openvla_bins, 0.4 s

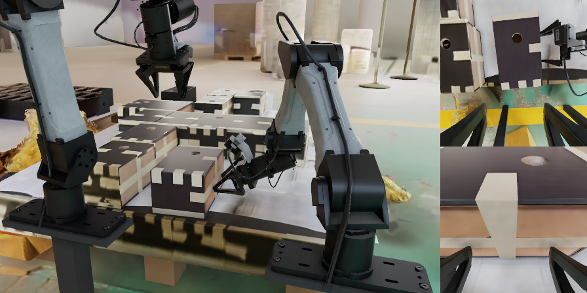R 6 91 986, -88 35 31, 22 -27 94, 90. L -115 -123 848, 9 83 56, 95 10 -29, 64. Camera 430, 0 -95 -30

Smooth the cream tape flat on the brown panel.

108 127 130 129 132 129 234 128 128 128 128 128 128 170
